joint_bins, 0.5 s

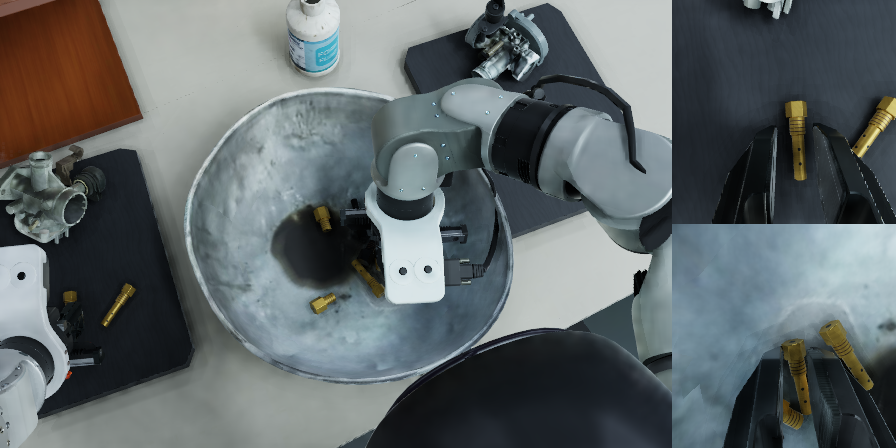R joints -92 -39 104 35 20 -45 70, 258 -79 20, -33 11 -94, 31 95 0, 13. L joints -36 62 -18 -1 -66 60 2, 340 225 35, 58 -18 -79, -29 -96 0, 18. Camera 83 60 690, 34 -14 -93, -38 -93 0

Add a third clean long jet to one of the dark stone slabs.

109 106 126 102 154 163 141 0 121 157 114 118 147 117 75 56
